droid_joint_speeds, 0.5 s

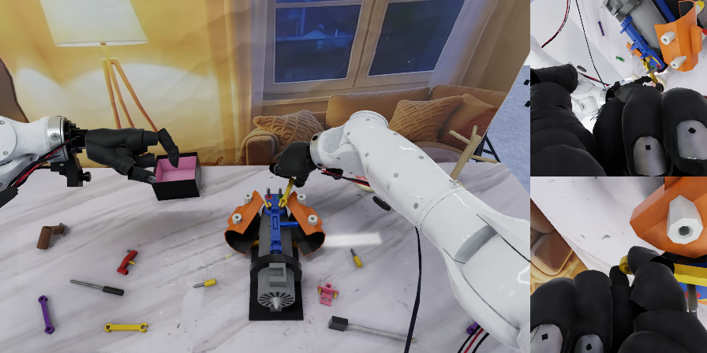R joints -29 -73 30 -45 -59 -41 14, 635 -67 154, 4 0 -100, -83 -55 -3, 13, tips -50 -117 188, -40 -138 195, -50 -116 104, -25 -109 113, -14 -106 108. L joints 38 -37 -41 -71 -31 -32 -55, 486 180 328, -47 -81 -36, 88 -43 -20, 42, tips -27 111 211, -14 155 213, -23 116 122, -2 109 119, 11 106 111. Camera 88 -19 703, 71 2 -70, 1 -100 -2

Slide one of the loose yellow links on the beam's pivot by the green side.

[-0.04, 0.04, 0.01, -0.11, 0.03, 0.04, 0.06, 1.00, 0.000, 0.000, 0.000, 0.000, 0.000, 0.000, 0.000, 0.000, 0.000, 0.000, 0.000, 0.000, 0.000, 0.000, 0.000, 0.00, 0.00, 0.00, 0.00, 0.00, 0.00, 0.00, 0.53, 0.000, 0.000, 0.000, 0.000, 0.000, 0.000, 0.000, 0.000, 0.000, 0.000, 0.000, 0.000, 0.000, 0.000, 0.000]
